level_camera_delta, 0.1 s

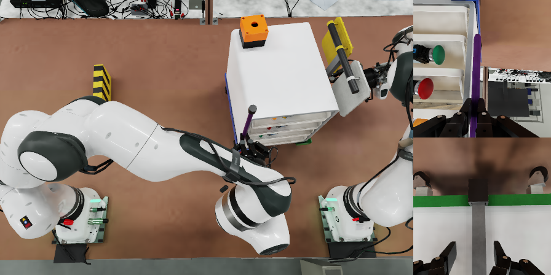R 470 861 531, -93 34 -11, 12 0 -99, 55. L 117 742 281, -10 41 91, -99 2 -12, 12. Camera 1039, 0 93 36, 100 1 0

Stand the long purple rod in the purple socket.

R500500500500500500501 L548546478501499500488
